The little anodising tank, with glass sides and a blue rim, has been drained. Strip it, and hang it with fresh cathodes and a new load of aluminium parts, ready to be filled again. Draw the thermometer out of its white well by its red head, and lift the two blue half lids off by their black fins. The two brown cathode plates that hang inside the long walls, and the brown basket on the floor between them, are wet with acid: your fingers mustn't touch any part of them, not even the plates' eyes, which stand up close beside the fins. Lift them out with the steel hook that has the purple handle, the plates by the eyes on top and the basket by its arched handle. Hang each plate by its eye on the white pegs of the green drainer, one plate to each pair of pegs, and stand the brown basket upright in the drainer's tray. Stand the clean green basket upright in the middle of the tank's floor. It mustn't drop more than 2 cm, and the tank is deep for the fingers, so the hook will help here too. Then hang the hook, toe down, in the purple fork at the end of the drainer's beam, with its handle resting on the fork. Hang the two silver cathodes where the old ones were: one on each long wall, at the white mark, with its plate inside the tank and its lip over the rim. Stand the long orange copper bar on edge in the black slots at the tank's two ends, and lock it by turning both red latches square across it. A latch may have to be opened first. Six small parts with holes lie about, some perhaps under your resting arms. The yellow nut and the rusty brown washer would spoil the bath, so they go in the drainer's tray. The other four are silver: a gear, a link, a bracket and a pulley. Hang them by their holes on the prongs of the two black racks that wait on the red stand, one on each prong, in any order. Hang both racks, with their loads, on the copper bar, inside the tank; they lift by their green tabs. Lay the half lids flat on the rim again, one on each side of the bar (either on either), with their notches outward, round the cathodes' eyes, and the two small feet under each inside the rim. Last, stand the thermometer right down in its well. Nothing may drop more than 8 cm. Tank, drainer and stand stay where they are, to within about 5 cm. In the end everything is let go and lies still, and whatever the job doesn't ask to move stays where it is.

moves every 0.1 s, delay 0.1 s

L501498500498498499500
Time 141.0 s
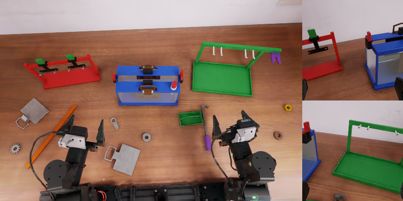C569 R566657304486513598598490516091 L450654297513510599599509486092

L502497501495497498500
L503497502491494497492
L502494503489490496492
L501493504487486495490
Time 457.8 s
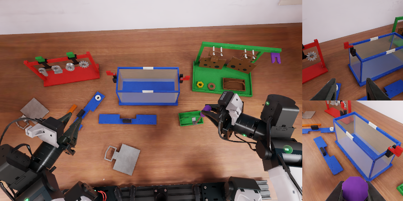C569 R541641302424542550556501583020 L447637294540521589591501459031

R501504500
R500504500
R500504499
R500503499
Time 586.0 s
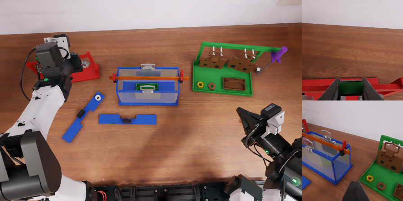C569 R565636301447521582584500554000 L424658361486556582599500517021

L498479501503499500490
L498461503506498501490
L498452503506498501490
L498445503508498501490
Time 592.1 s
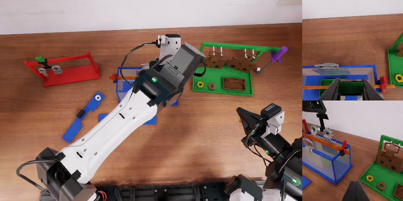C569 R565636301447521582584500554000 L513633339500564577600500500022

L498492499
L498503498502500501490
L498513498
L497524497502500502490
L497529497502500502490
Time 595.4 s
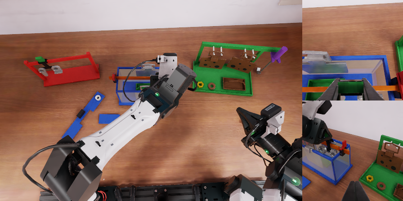C569 R565636301447521582584500554000 L514656341500562578600500500022

L497526500497499503490
L499523499497499502490
L498511499499499501490
L497500500500499500490
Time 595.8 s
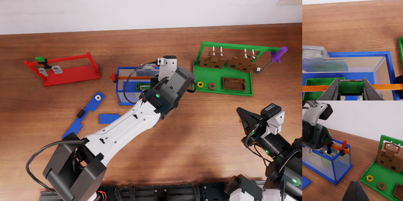C569 R565636301447521582584500554000 L514659340500562578600500500022

L496501500
L497501500
L497501500
L497501499
L497501499
L497501499
L497501500
L497501500
L497501500
L497501499
L497501499
L497501500
L497501500
L497501500500500500522
L497501500500500500522
L497501500500500500517
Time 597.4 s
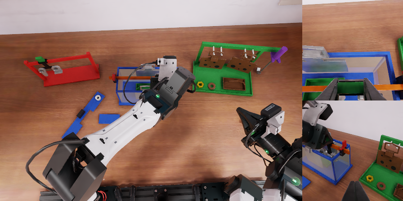C569 R565636301447521582584500554000 L513660340499562578600501500042

L498498501
L498497501
L498497501
L501481498502499498500
L503466496504499497500
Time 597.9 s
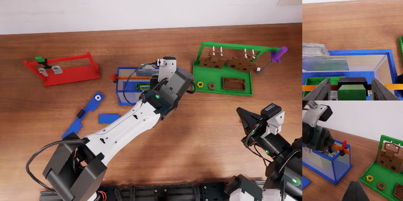C569 R565636301447521582584500554000 L513660340499563578600501500042

L503452490504499497500
L504442487505499496500
L494451487504499497500
L482467489501500499500
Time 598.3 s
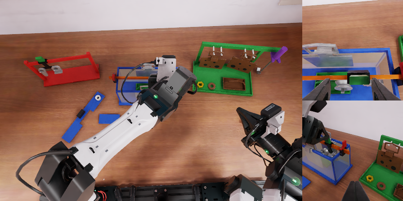C569 R565636301447521582584500554000 L511649335499563578600502500042

L469481497500499499500
L461491502500499499500
L459498504
L461500504499500501500
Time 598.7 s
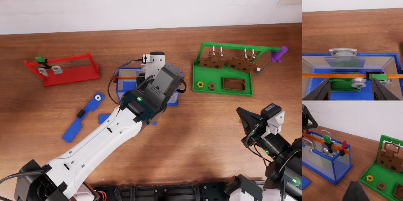C569 R565636301447521582584500554000 L499644334496562578600500504042

L463500503
L461500503499501500500
L475500502
L476500502498503500500
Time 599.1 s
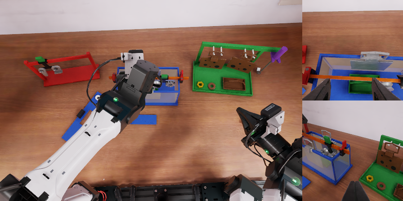C569 R565636301447521582584500554000 L485643335494562578600501507042

L472501502498503500500
L462501503
L475499502
L477500502499503500500
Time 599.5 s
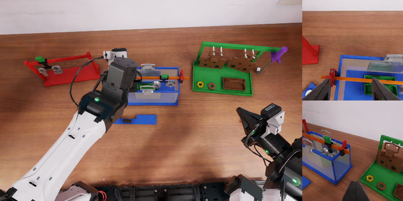C569 R565636301447521582584500554000 L474643336492563578600501509042

L473501502499503500500
L463501503
L476499502
L478499502499504500500
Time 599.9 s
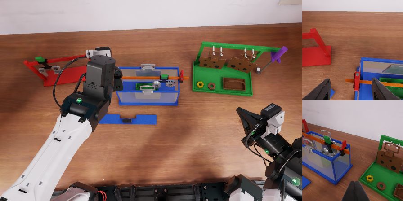C569 R565636301447521582584500554000 L462643336490563577599501512042

L474501503498504499500
L464501504498502499500
L477500502499503500500
L479498504500504500500
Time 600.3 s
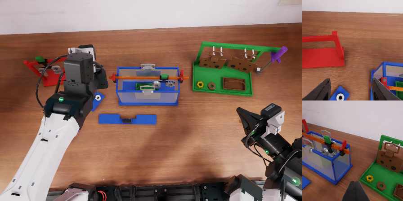C569 R565636301447521582584500554000 L451643337488564576599501514042

L475496507500504499500
L465494511
L476493511501504499500
L478493511501505499500
